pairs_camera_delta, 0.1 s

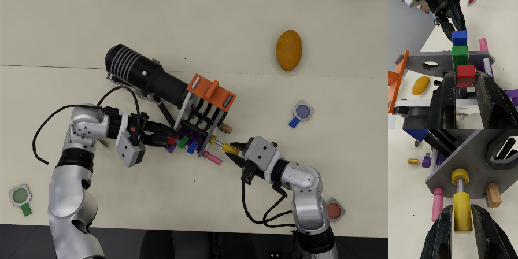R 82 45 746, -76 -32 57, 51 -84 20, 16. L -45 17 709, 93 20 31, -35 75 57, 16. Camera 840, 0 -25 -97

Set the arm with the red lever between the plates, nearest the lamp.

R: position x=-7 y=-3 z=+0 rotation rx=-0.1 ry=-0.2 rz=-0.3 grip=-16 | L: position x=+0 y=+0 z=+0 grip=-16
